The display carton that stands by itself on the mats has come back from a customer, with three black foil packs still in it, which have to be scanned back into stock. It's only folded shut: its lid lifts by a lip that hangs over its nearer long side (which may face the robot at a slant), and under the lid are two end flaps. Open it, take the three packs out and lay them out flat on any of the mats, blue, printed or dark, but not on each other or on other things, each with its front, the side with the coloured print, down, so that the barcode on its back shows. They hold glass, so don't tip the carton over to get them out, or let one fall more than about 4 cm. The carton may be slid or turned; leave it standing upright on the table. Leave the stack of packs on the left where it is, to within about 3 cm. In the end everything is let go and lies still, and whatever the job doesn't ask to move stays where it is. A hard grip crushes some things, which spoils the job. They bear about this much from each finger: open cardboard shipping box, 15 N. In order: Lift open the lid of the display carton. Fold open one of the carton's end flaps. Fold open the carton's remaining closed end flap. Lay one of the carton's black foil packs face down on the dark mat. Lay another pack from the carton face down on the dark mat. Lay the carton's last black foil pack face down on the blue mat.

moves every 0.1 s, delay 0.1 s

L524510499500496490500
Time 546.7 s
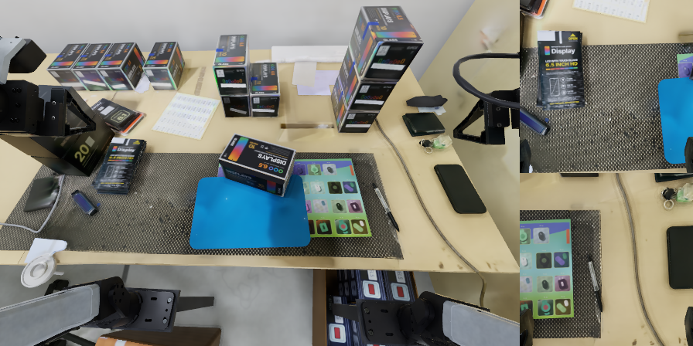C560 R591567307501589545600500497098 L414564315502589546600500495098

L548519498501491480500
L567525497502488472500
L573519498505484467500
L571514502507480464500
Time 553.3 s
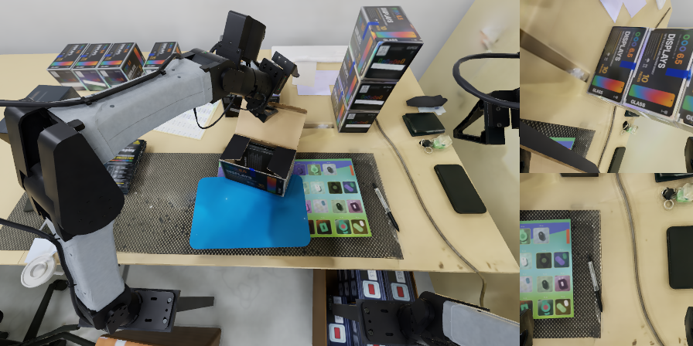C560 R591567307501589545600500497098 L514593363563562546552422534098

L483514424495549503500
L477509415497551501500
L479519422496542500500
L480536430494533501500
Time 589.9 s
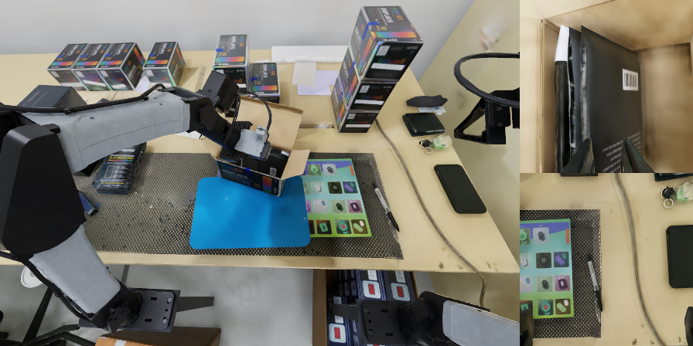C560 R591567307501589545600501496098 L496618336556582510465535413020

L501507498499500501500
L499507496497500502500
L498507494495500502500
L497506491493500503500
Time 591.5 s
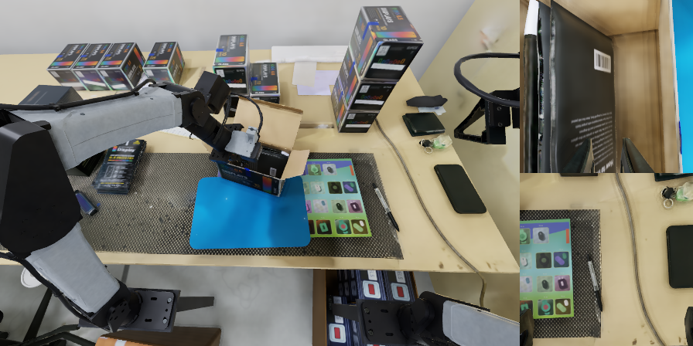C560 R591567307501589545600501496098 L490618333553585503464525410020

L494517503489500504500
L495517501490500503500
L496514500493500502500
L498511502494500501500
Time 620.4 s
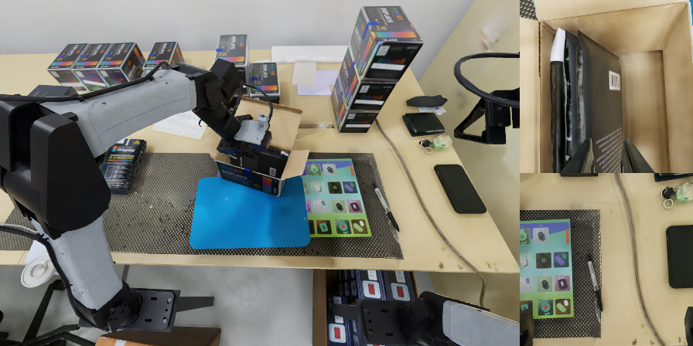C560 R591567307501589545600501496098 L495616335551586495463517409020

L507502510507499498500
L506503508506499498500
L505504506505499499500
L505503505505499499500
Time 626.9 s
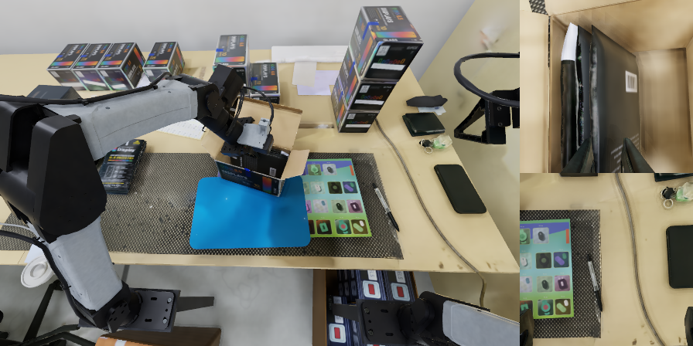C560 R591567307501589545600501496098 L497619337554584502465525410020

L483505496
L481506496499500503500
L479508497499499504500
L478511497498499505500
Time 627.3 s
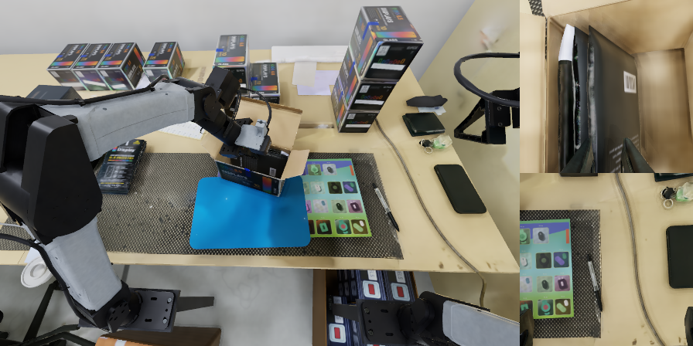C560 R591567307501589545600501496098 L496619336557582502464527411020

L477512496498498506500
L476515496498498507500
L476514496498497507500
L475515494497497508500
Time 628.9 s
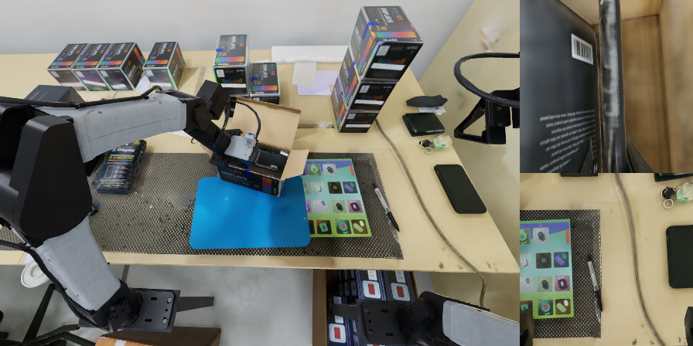C560 R591567307501589545600501496098 L488625333553585500464522409020

L501497501
L501500501
L502499502
L502500502
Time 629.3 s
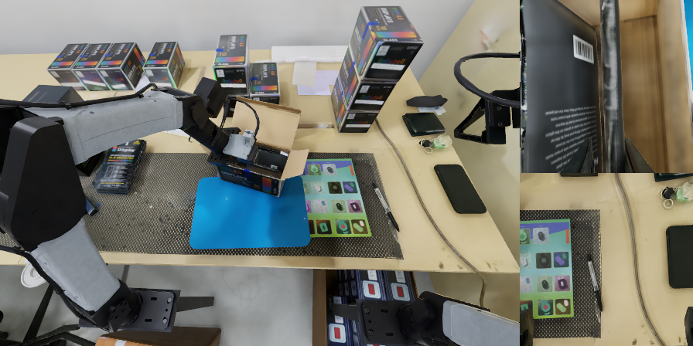C560 R591567307501589545600501496098 L488623333552585501464523410020

L502499502
L502500502
L502499502
L502499502
L502499502
L502499502
L502499502
L502499502
L501500502
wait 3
L501501500500500500495
L501501500500500500495
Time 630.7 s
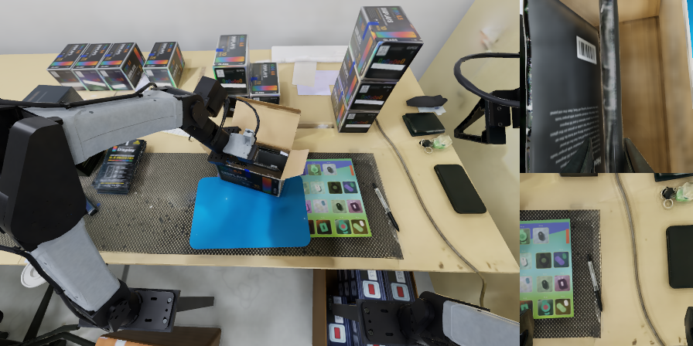C560 R591567307501589545600501496098 L488623333553585501464523410019

L501501500500500500491
L500501501500499500493
L500501501500499500494
L500501501500500500495
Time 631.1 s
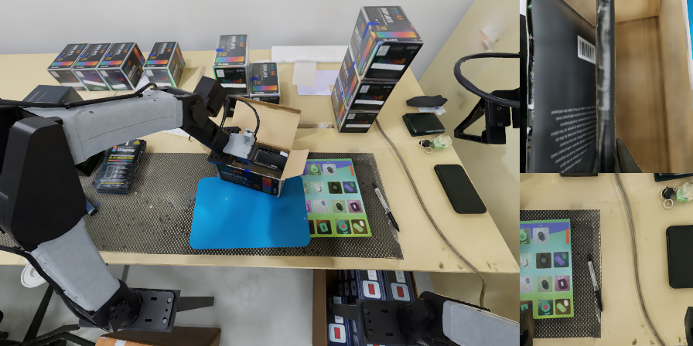C560 R591567307501589545600501496098 L488623333553585501464523410010

L500501500500500500495
L500501500500500500495
L501501500500500500505
hold
hold
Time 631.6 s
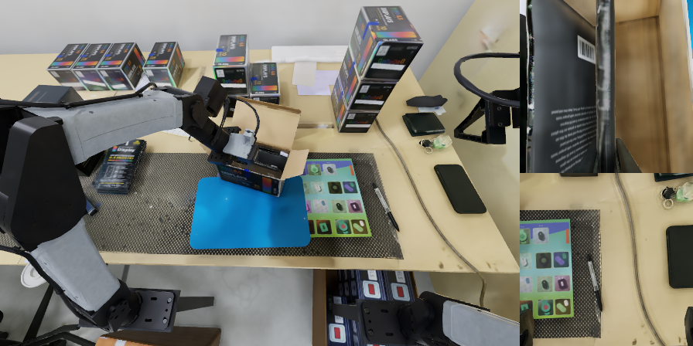C560 R591567307501589545600501496098 L488623333553585501464523410010

hold
L499497499
L499494499
L498475497
L498457495
L497438491
L495426485
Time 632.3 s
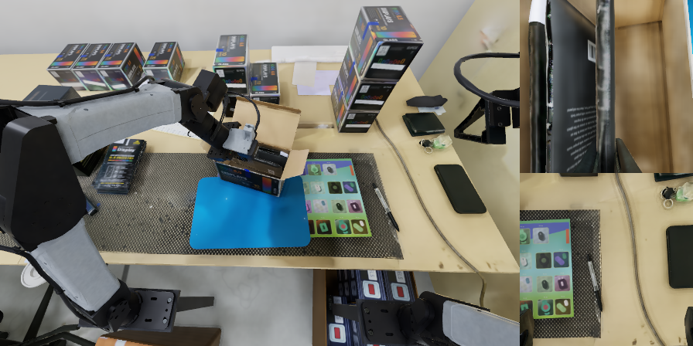C560 R591567307501589545600501496098 L488618335552585502464524410010

L492419480
L490418477
L490444477497500501500
L491470478495500501500
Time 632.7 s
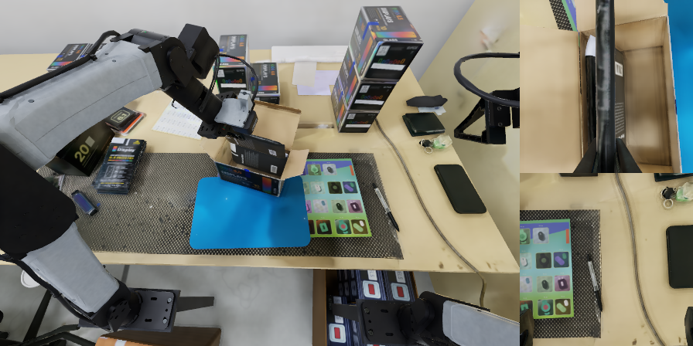C560 R591567307501589545600501496098 L488595335554584505465528411010

L491490479494500502500
L493494484495499501500
L496492488
L497491490
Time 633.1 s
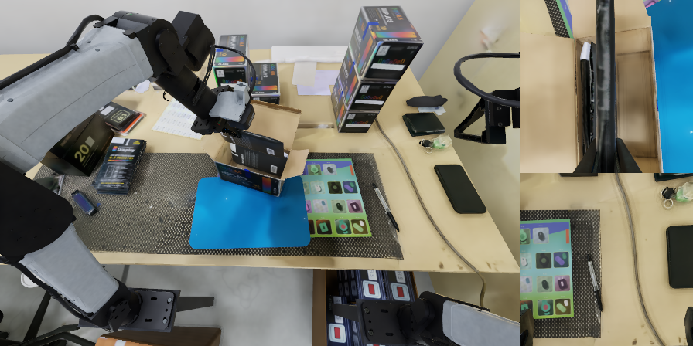C560 R591567307501589545600501496098 L487592332553585502464524410010

L497491491
L498492494
L499494496
L500498498
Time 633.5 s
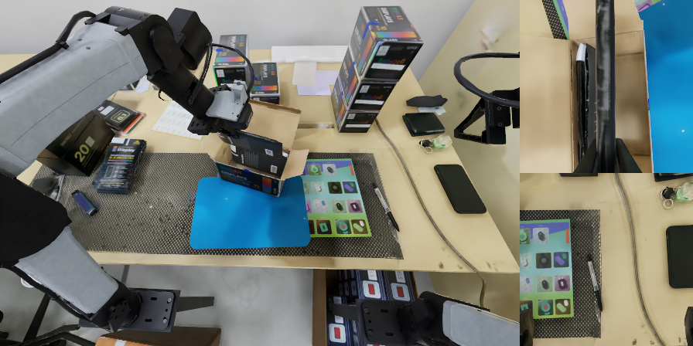C560 R591567307501589545600501496098 L486590330552585502465524410010

L501502499
L501503500
L501503500
L501502500
L502503500
L502502500
L501503500
L501503500
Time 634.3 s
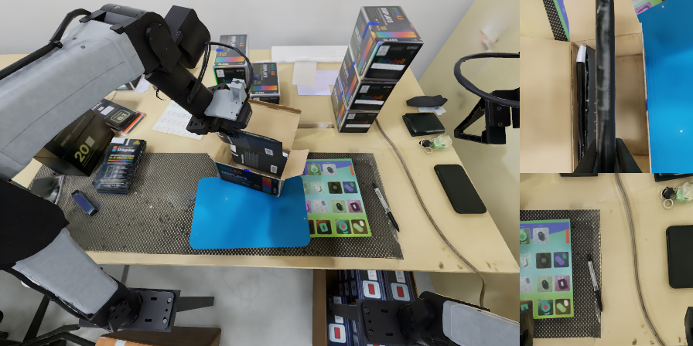C560 R591567307501589545600501496098 L486590330553585502465524409010

L501503500
L501502501
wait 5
L494497497495494498500
L488493492490488495500
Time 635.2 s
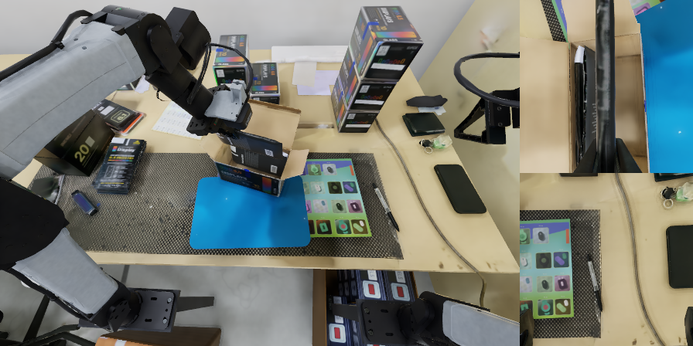C560 R591567307501589545600501496098 L486590329553585501465523409010

L482490488487484493500
L477483488487481491500
L476478488488480490500
L477478486488480490500
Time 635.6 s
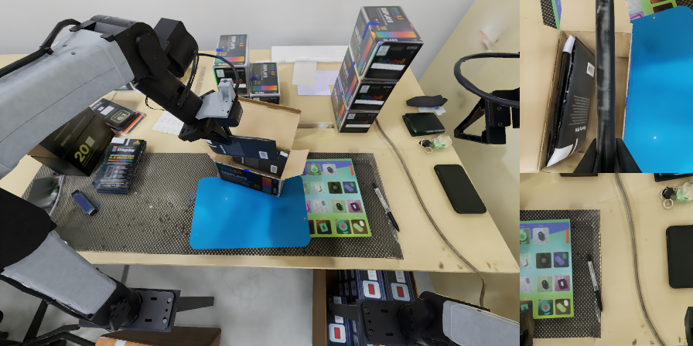C560 R591567307501589545600501496098 L480591327557582498481510402010

L478484485487480490500
L477488485487481490500
L477491487487481490500
L477492489488481490500
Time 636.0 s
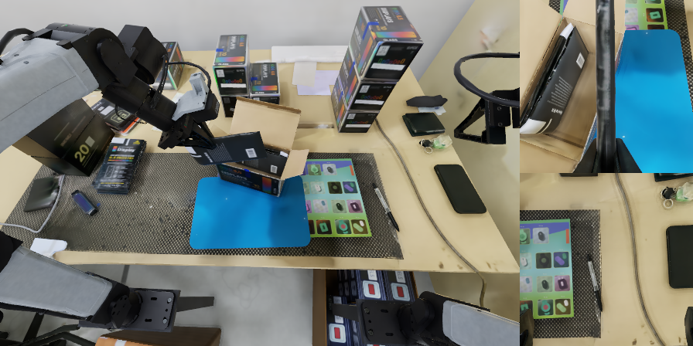C560 R591567307501589545600501496098 L472589322563577498502496400010

L477495489488481490500
L478497489489481490500
L478500491489481490500
L478502492489481490500
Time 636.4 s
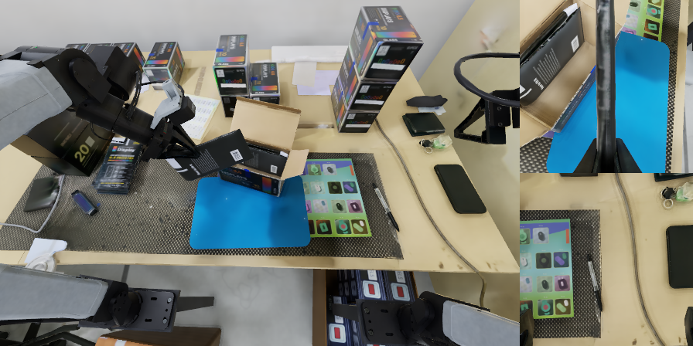C560 R591567307501589545600501496098 L463591318569572500522479405010

L478504493490482490500
L478505493490482490500
L479505493490482490500
L479506493490482490500
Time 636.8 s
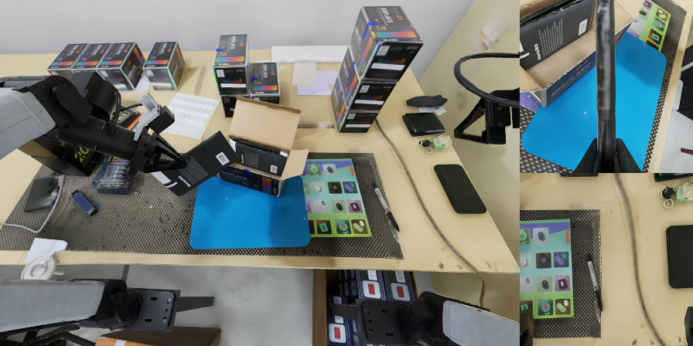C560 R591567307501589545600501496098 L455596315574567505539463416010

L479506492490482490500
L479507492490482491500
L480508492490482491500
L480508491490482491500
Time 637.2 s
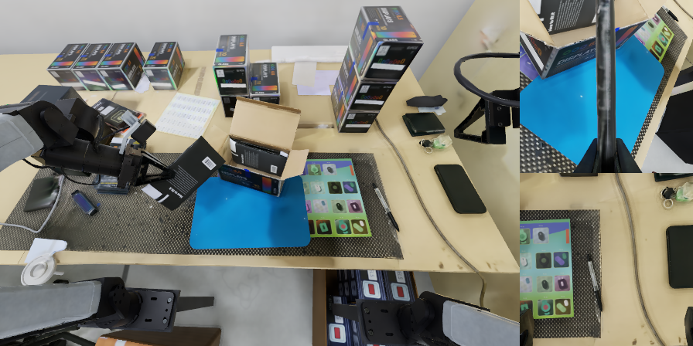C560 R591567307501589545600501496098 L447601311578562511551448432010

L480510491490482491500
L480511491490482491500
L482512492490482491500
L483514492489482492500
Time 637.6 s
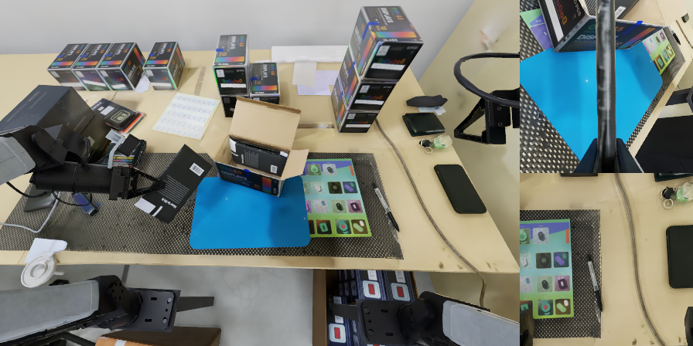C560 R591567307501589545600501496098 L440607307580557518558434452010

L485515494489481492500
L486517495489481492500
L489519497490481492500
L491521498491482493500
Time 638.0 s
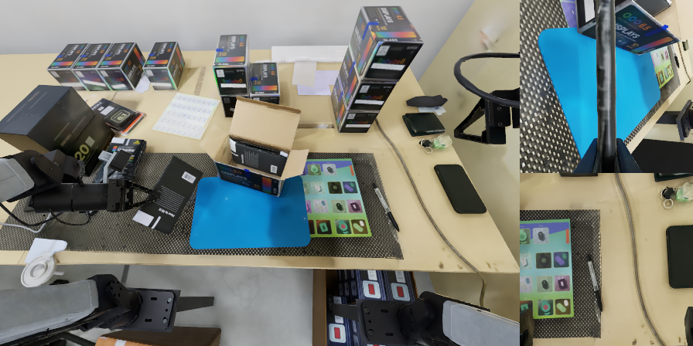C560 R591567307501589545600501496098 L435614303580554526560424475010

L494521501495487495500
L496518504499493498500
L496515507503497499500
L497510506503498499500
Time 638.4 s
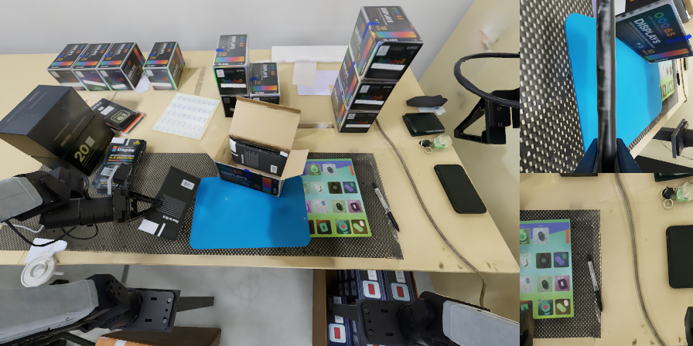C560 R591567307501589545600501496098 L433622302579553531559420489010

L498510504
L498508503
L499509502
L499509501
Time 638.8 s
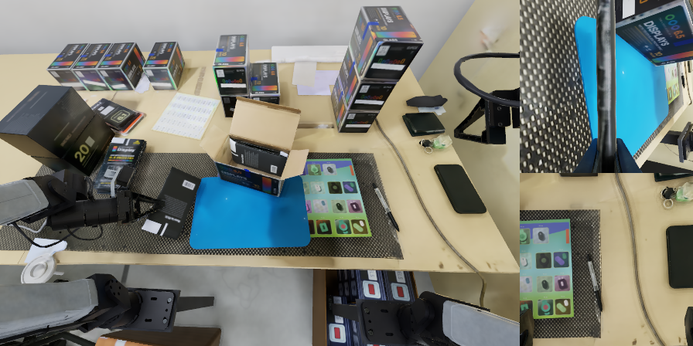C560 R591567307501589545600501496098 L433625302578553532559420488010

L499509500500499498500
L499509500499500498500
L499508500
L500505500
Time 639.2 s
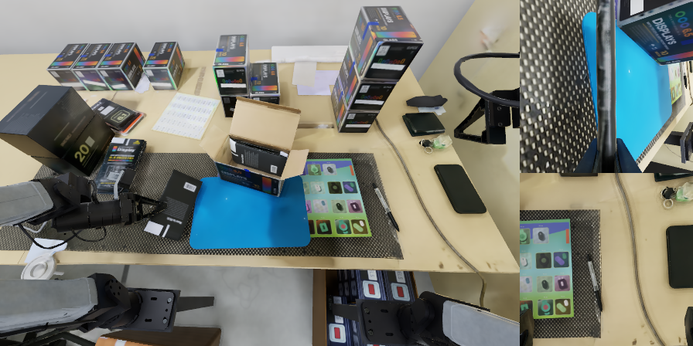C560 R591567307501589545600501496098 L433628302578553532559420489010

L500502500
hold
hold
hold
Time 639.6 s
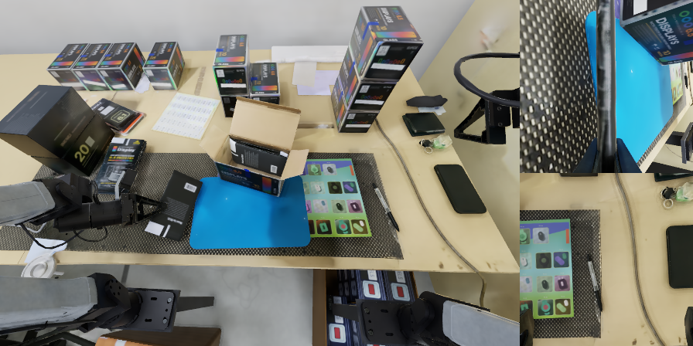C560 R591567307501589545600501496098 L433629302579553532559420489010

L500504500
L500507500
L500506500501500500540
L499503501502500500540
L499501501502500501532
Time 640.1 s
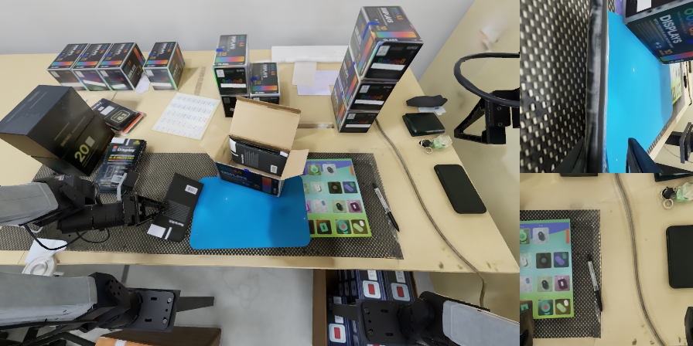C560 R591567307501589545600501496098 L433630302579552532557419490038

L499501501501500501510
L499501500501500501505
hold
hold
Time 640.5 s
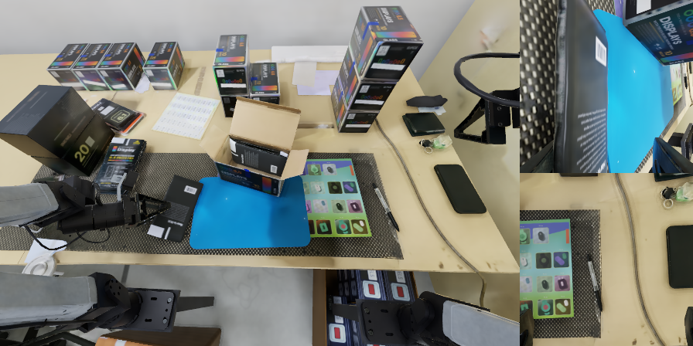C560 R591567307501589545600501496098 L433630302579552532558419489058

hold
L492500502
L485500503
L477497505
L473492507
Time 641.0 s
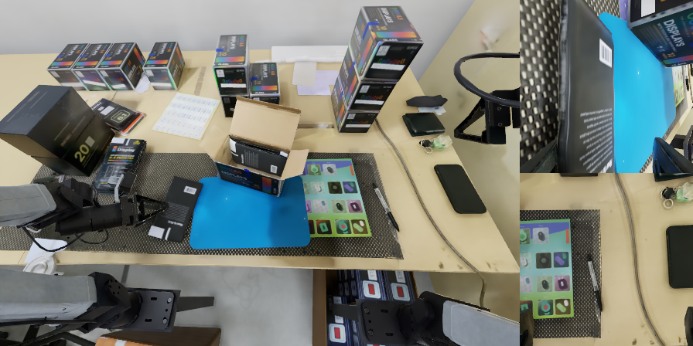C560 R591567307501589545600501496098 L430631303578551535558419489058

L479483504499503501500
L487477498497504500500
L499470494497506501500
L504465493498508502500
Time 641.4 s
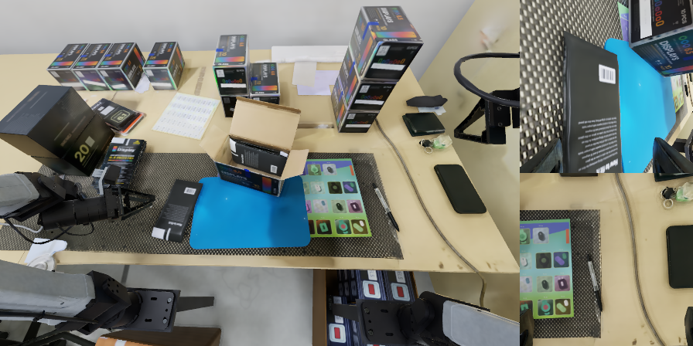C560 R591567307501589545600501496098 L423627307578550537558420486058

L513463495503512505500
L519463497507517508500
L528469498509520509500
L531474500510520510500
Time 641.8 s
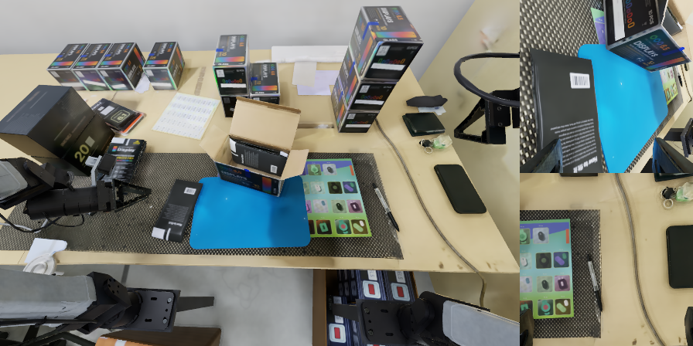C560 R591567307501589545600501496098 L426617308580551533559423475058

L532480502511520510495
L531482505513519511495
L529484509515518512490
L528485512517518513490
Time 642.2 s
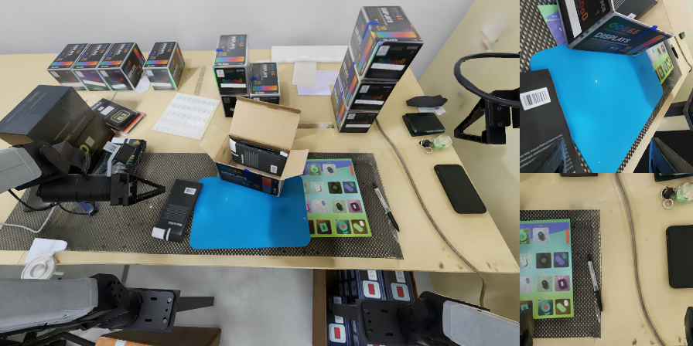C560 R591567307501589545600501496098 L438612308583552521556431454052

L527485516518517513490
L527485518519517513490
L527485519519516513490
L527484519520516513490
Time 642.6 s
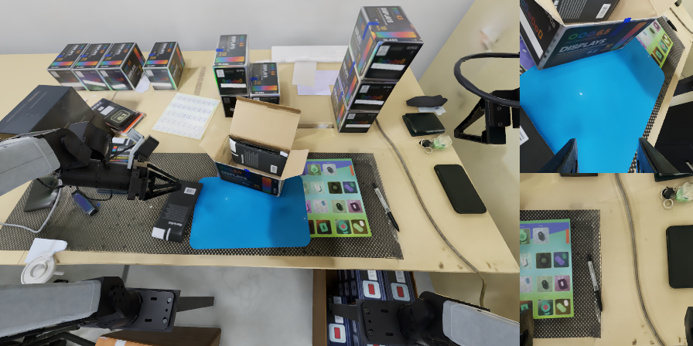C560 R591567307501589545600501496098 L449609310582557511548444433037

L528483520521515513490
L528483520521515512490
L528484521521515512492
L528485522521516512500
